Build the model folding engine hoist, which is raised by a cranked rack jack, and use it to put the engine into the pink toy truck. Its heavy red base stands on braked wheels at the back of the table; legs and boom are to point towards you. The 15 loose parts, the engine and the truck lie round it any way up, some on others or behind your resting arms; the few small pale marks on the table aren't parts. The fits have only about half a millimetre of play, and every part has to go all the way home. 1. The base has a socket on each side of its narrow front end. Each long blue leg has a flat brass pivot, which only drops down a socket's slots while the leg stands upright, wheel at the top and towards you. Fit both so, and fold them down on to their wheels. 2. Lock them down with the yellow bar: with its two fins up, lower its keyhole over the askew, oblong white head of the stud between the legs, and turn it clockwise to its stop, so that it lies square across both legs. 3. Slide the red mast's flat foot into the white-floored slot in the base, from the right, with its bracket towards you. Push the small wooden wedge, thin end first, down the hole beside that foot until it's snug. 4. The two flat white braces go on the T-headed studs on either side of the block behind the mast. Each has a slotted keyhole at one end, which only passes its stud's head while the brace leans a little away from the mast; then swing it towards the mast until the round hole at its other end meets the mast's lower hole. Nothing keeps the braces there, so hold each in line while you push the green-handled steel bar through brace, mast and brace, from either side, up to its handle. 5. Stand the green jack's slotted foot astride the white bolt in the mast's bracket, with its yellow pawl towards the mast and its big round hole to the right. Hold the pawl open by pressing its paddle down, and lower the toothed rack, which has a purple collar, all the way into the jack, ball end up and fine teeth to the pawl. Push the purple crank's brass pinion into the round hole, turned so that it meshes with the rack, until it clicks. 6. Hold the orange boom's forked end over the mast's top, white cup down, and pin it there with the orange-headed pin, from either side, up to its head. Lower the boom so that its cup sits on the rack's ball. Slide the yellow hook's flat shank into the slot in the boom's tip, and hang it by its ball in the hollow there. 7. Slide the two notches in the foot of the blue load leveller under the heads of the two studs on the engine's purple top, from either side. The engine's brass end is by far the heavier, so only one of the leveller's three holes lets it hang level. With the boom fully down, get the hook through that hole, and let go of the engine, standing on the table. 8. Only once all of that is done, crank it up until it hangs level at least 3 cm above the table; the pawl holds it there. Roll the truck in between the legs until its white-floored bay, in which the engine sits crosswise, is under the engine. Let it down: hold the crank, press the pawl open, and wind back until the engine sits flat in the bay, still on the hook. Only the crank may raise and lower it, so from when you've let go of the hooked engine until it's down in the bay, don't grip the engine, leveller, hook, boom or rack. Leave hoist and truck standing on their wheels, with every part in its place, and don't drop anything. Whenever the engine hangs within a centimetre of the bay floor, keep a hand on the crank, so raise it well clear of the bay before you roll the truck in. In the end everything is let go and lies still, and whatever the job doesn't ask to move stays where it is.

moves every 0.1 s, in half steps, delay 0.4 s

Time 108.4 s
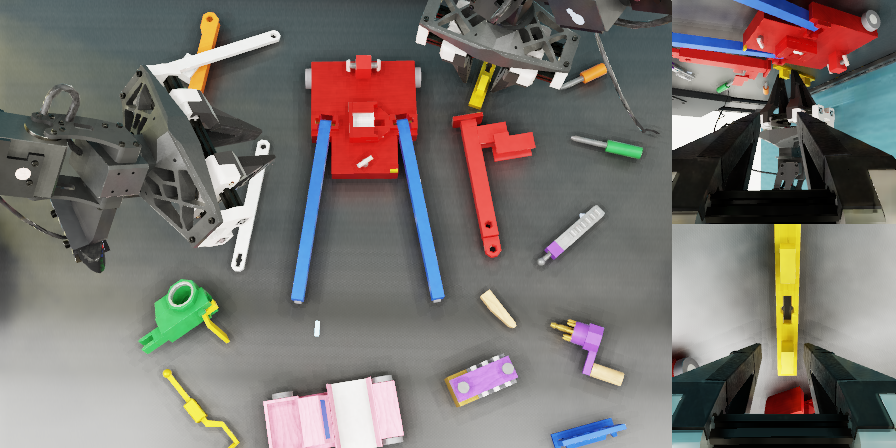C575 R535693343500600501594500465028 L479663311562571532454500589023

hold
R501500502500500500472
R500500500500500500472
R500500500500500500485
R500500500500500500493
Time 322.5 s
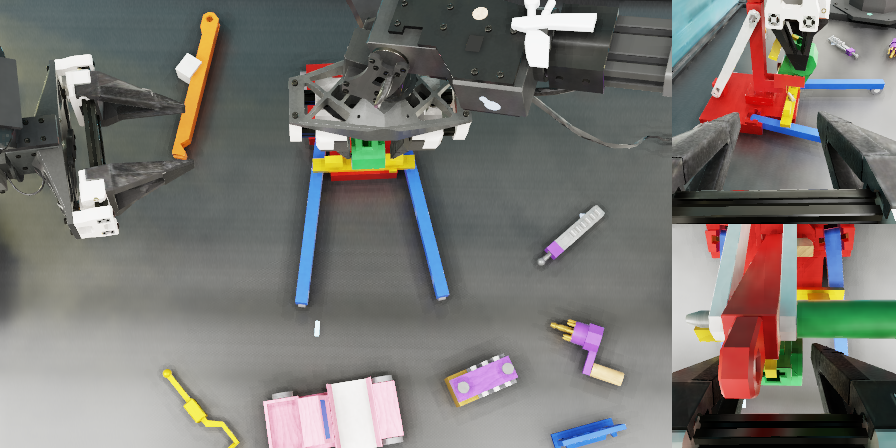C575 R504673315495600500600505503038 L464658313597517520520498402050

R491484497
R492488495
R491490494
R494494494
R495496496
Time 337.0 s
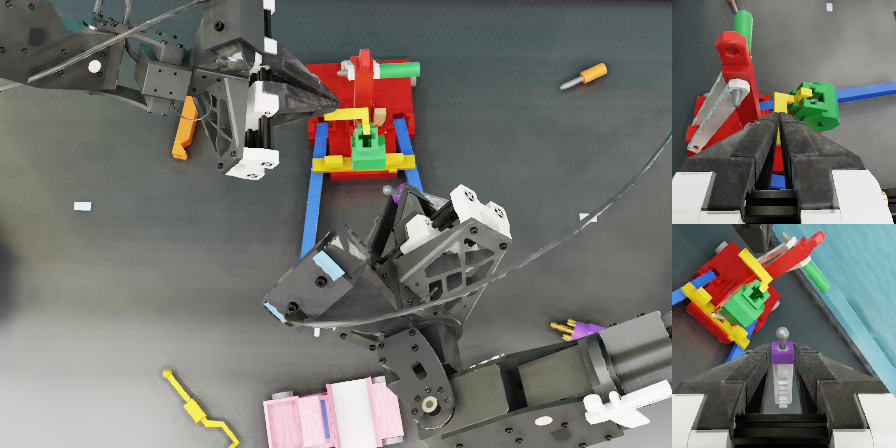C575 R509650298491544589565435539013 L496661321587549504504500400000

R485474521527512542490
R488474522527512542490
R488474522527510542490
R487476520527508542490
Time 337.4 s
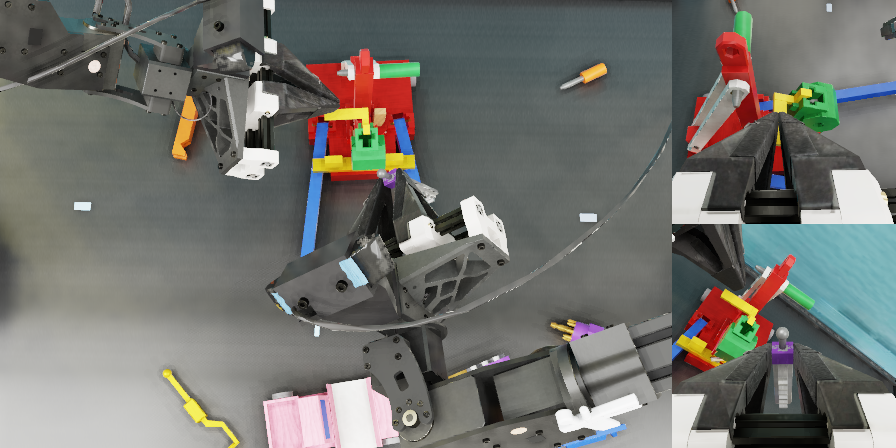C575 R507648300492529595582447523013 L497661321587549504504500400000

R488476518527504542490
R488478515527502542490
R487480513527500542490
R487482513526500540490
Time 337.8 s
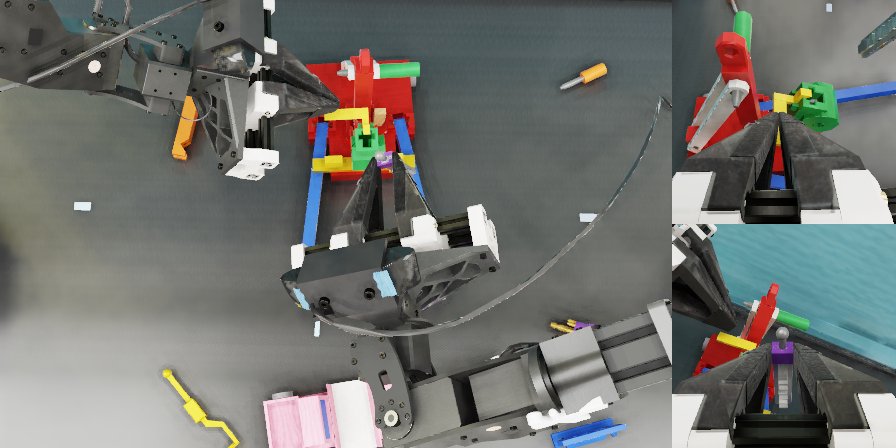C575 R506646304494513599593466510013 L497661321587549504504500400000

R492490510519500528490
R494496509511498517490
R494500506507498510490
R495502508507498507490
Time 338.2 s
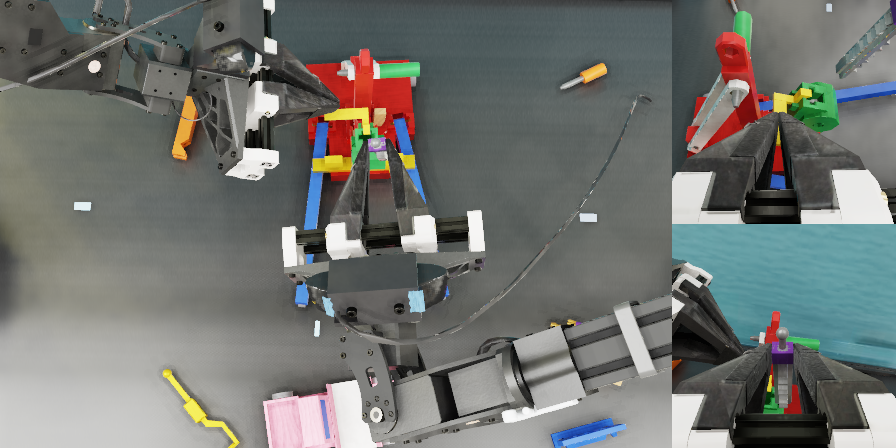C575 R504645306495497600599489505013 L497661321587549504504500400000

R498504508506500506490
R497500507505500504490
R498494504
R498492501
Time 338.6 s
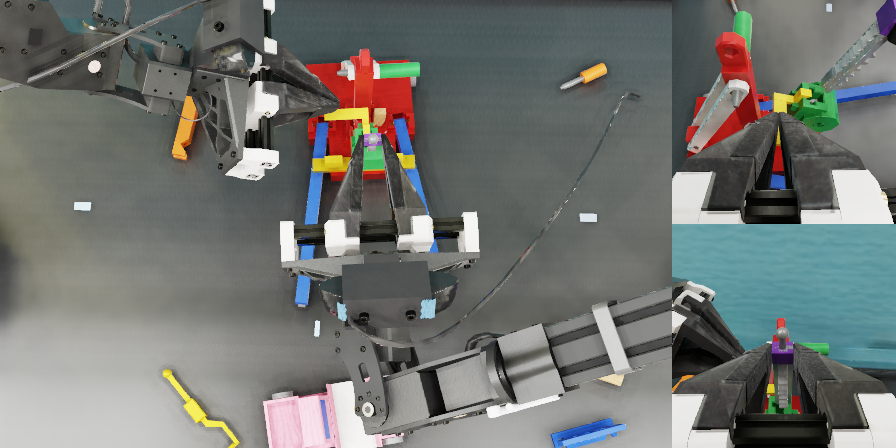C575 R503646307495491599600498504013 L497661321587549504504500400000

R498490501
R498490501
R498488501
R500492500
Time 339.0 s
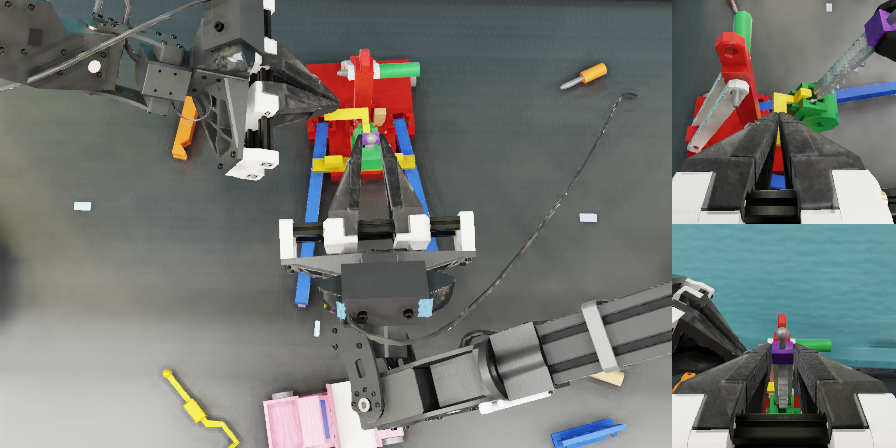C575 R503647308496489599600499504013 L496661321587549504504500400000

R500494500
R500494500
R501496502
R500496500
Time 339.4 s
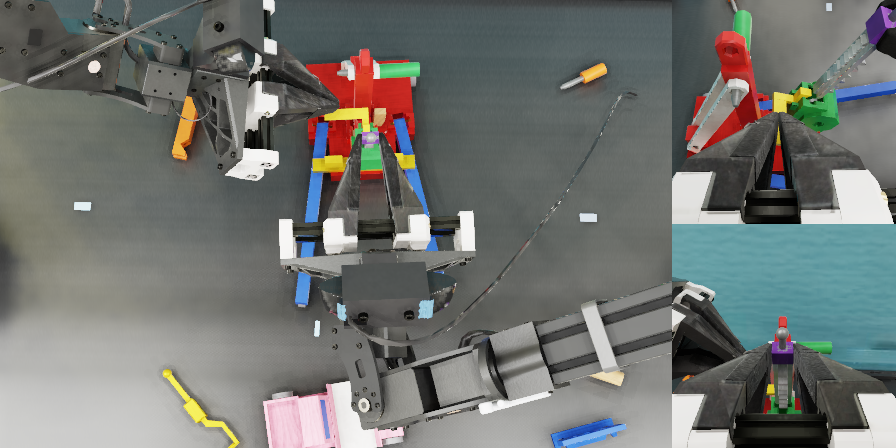C575 R503647308496488599600499504013 L496661321587549504504500400000

hold
hold
hold
R500496500
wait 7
L501506502
L499512503
L499514503
L500516500
L498522501
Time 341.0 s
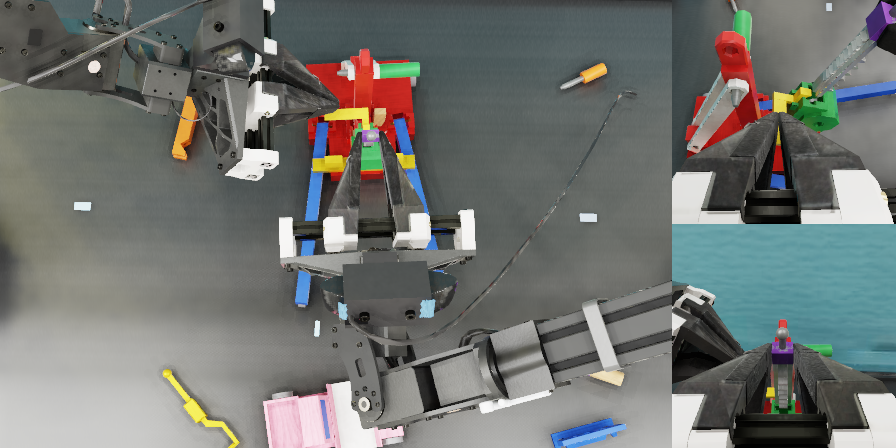C575 R503646308496488599600500504013 L496661321587549504504500400000

L498524501
L498524501
L500520500
L500520500
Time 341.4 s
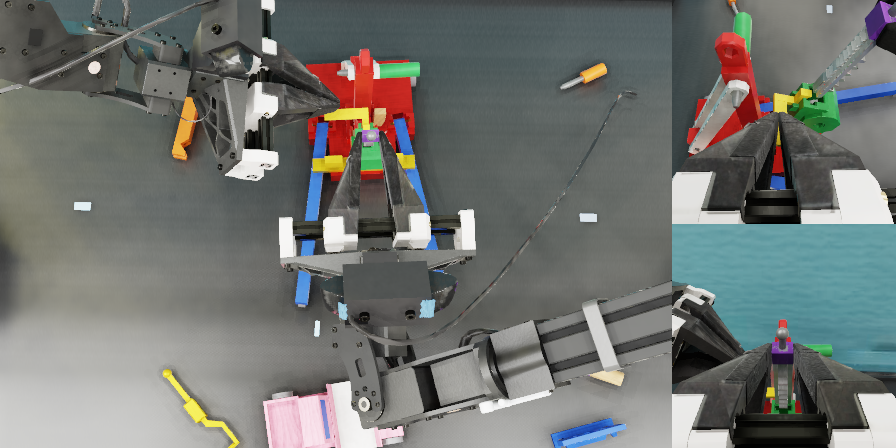C575 R503646308496488599600500504013 L497661321588548504504501400000

L500518500
L497516499
L497516499
L500512500
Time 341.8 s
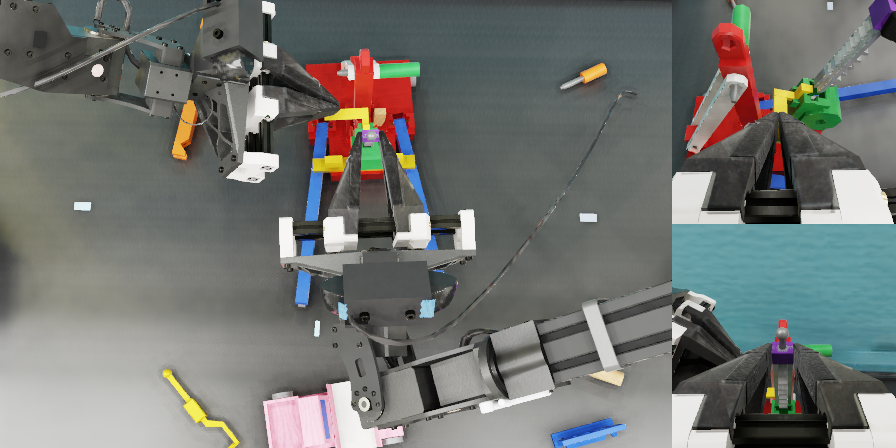C575 R503646308496488599600500504013 L497663321588548504504501400000

L500514500
L500512500
L500508500
L499506498
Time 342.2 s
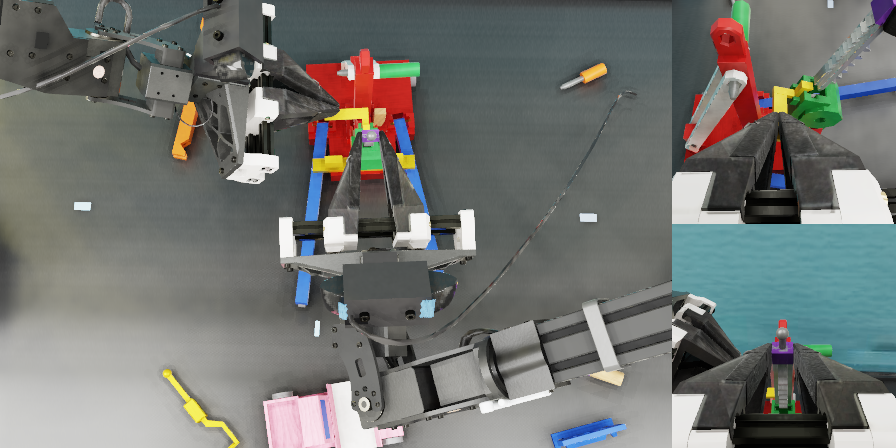C575 R503646308496488599600500504013 L496663321588548504504501400000

L498506501
hold
hold
hold
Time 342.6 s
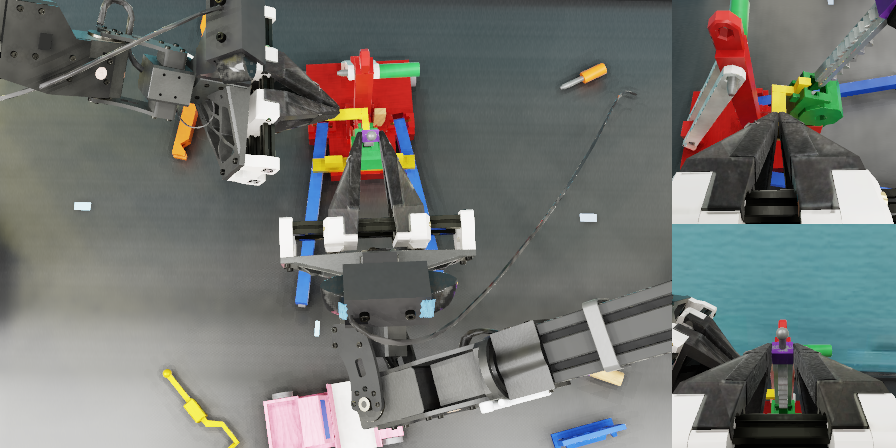C575 R503646308496488599600500504013 L496664321587549504504500400000

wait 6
R498502501
R498500501499498498490
R499504503
R501506502
R501508502
R502508503
R502508503
R502510503
